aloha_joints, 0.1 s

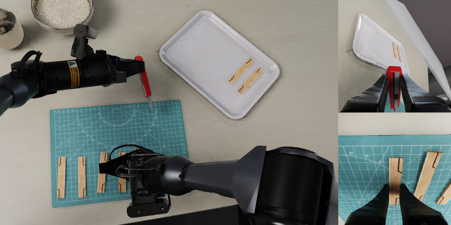R joints 73 104 -45 -21 33 -92, 165 -51 17, 23 -2 -97, 9 100 1, 14. L joints -31 120 -68 72 -58 -94, 360 -68 109, 14 -95 -28, -57 -31 76, 17. Camera -2 -1 850, 31 -15 -94, -16 -98 10
[-0.541, 2.087, -1.188, 1.261, -1.015, -1.638, 0.17, 1.274, 1.812, -0.782, -0.364, 0.572, -1.601, 0.14]

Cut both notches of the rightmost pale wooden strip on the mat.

[-0.546, 2.085, -1.183, 1.256, -1.016, -1.634, 0.00, 1.264, 1.749, -0.762, -0.343, 0.626, -1.658, 0.00]
